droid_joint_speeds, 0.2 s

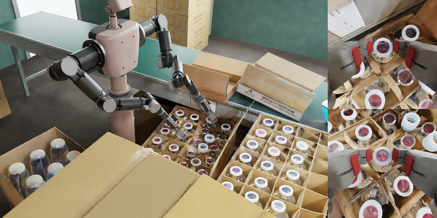R joints -59 111 -153 46 -159 44 -3, 407 107 21, 27 50 -82, 87 -49 -1, 55. L joints -118 -111 145 -48 15 95 -118, 487 353 24, 23 45 -87, 87 -49 -2, 55. Camera 1226 -1293 1319, -47 68 -56, 83 56 0

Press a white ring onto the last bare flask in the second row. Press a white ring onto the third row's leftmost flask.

[0.04, 0.06, -0.10, -0.28, 0.11, -0.22, -0.02, 0.49, -0.01, -0.01, 0.00, 0.17, -0.01, -0.14, -0.04, 0.49]
